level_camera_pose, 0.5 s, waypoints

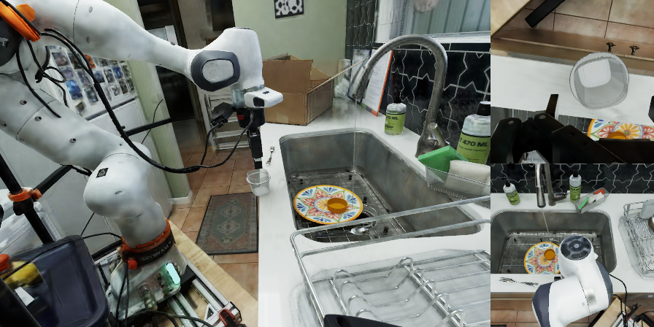R -8 306 638, 0 100 0, -6 0 100, 88. Camera 659, -6 43 90, 99 14 0
R498577409500600500494500600088

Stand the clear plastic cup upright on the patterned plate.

R498592410500600500494500600088
